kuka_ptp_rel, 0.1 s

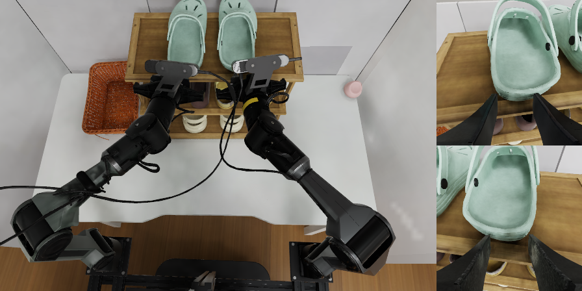R joints 41 90 -83 -51 39 59, 420 -77 394, 89 17 -43, 19 -98 1, 41. L joints -46 86 -81 57 44 -63, 407 96 398, 89 -9 -45, -10 -99 -1, 41. Camera -25 -31 1021, 37 2 -93, 4 -100 -1

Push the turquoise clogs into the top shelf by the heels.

R: PTP_REL {A1 -0.04, A2 0.05, A3 -0.05, A4 0.03, A5 -0.06, A6 -0.02}
R: GRIP(41.8)
L: PTP_REL {A1 -0.02, A2 -0.04, A3 0.06, A4 0.01, A5 -0.01, A6 -0.01}
L: GRIP(42.3)
